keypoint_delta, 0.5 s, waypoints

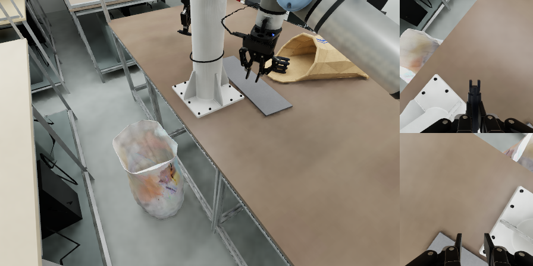R 181 410 621, -9 100 1, -87 -9 49, 33. L -77 411 1022, -19 97 -18, 28 23 93, 12. Camera 634, -1 75 66, 100 2 0

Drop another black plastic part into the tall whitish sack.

R500500500497499503505500498 L426622333504499488508504511
